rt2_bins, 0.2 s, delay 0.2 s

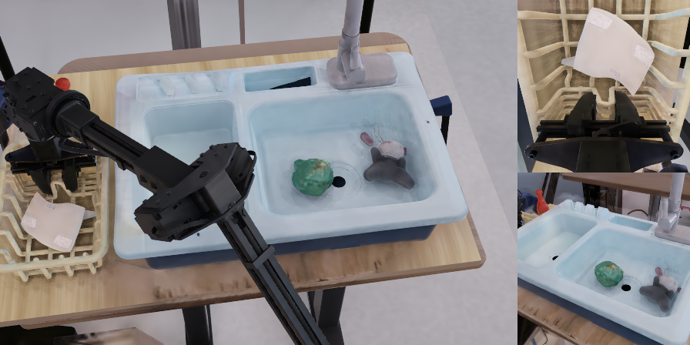R 350 283 15, -2 -1 -100, 5 100 -1, 21. Camera -196 120 722, 59 -9 -80, -16 -99 0

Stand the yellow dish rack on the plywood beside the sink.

0 128 128 128 128 128 128 255
